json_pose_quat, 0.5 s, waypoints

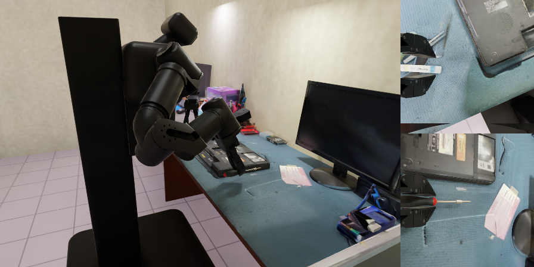R 227 -253 52, 43 1 -90, 0 -100 -1, 21. L 235 294 57, -1 -1 -100, -90 43 0, 34. Camera -247 -1026 500, 36 88 -32, 93 -38 0
{"right": {"position": [0.227, -0.253, 0.052], "rotation": [0.005, -0.976, -0.001, -0.219], "gripper": 0.021}, "left": {"position": [0.235, 0.294, 0.057], "rotation": [0.008, 0.534, -0.845, 0.004], "gripper": 0.034}}

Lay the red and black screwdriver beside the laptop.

{"right": {"position": [0.228, -0.254, 0.048], "rotation": [0.005, -0.976, -0.001, -0.220], "gripper": 0.000}, "left": {"position": [0.231, 0.297, 0.054], "rotation": [-0.002, 0.526, -0.850, 0.001]}}
